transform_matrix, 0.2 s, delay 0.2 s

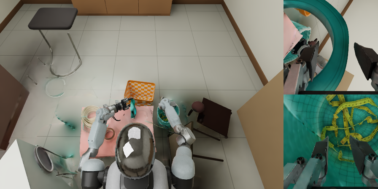R 631 -255 310, 20 -13 -97, -95 -27 -16, 29. L 606 63 592, 59 -74 -33, 49 0 87, 50. Camera -87 -21 1756, 55 0 -84, 1 -100 0
right matrix: 0.239 -0.951 0.198 0.631 -0.956 -0.267 -0.126 -0.255 0.173 -0.159 -0.972 0.310; gripper: 0.029
left matrix: 0.640 0.494 0.588 0.606 0.676 0.001 -0.737 0.063 -0.365 0.869 -0.333 0.592; gripper: 0.050

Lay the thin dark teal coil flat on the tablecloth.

right matrix: 0.508 -0.817 0.273 0.632 -0.828 -0.551 -0.108 -0.261 0.239 -0.171 -0.956 0.409; gripper: 0.030
left matrix: 0.640 0.496 0.587 0.607 0.677 -0.002 -0.736 0.062 -0.364 0.868 -0.337 0.590
